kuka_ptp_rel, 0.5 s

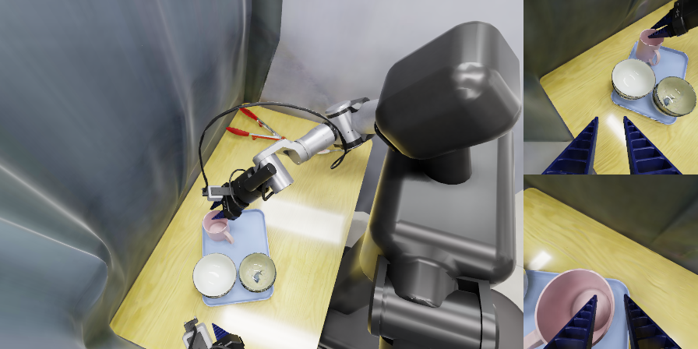R joints -48 -23 53 -86 -20 50 -58, 490 49 89, 60 44 -67, 59 -81 1, 34. L joints 11 39 44 -122 84 88 130, 320 361 247, 59 -45 -67, -60 -80 -1, 33. Camera 188 351 997, 20 -47 -86, -92 -38 0

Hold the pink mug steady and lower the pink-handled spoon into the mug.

R: PTP_REL {A1 -0.25, A2 -4.99, A3 -1.98, A4 -11.63, A5 -3.64, A6 9.30, A7 1.24}
R: GRIP(42.1)
L: GRIP(31.9)
